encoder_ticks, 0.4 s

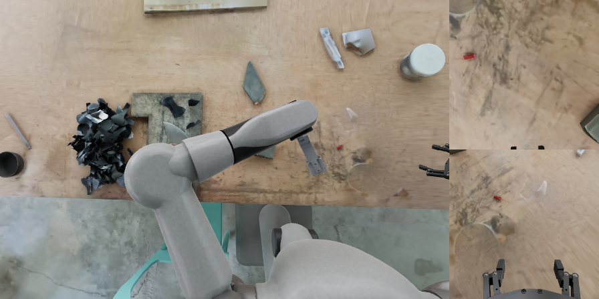R joints -50 57 51 -103 27 17 74, 299 -402 134, 39 58 -72, 82 -57 -3, 69. L joints -94 23 112 -91 -6 2 -56, 407 2 78, 5 -25 -97, -44 87 -24, 30. Camera 301 192 855, 4 8 -100, -1 -100 -8
1485,2698,2626,873,2350,2247,2890,69,974,2315,3319,1015,1978,2071,1412,30

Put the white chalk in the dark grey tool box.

1485,2698,2626,873,2350,2247,2890,69,936,2479,3364,912,2155,1814,1387,0
